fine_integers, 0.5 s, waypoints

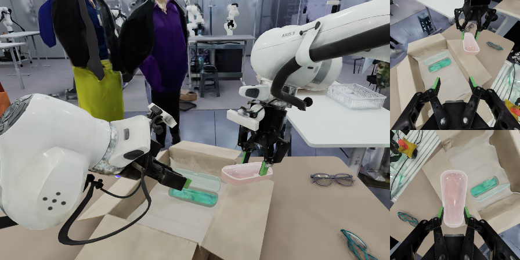R 465 -150 183, -20 23 -95, 77 64 -1, 57. L 382 44 213, 52 -54 -66, -71 -70 2, 81. Camera -99 -18 565, 90 3 -44, 3 -100 -2
46486,-14951,18331,-12038,-25832,-1826,5691,38231,4445,21336,23949,-9953,10688,8055

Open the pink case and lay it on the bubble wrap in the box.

46494,-15038,18271,-12041,-25820,-1853,4327,37835,-1467,21179,22800,-10107,11757,8030
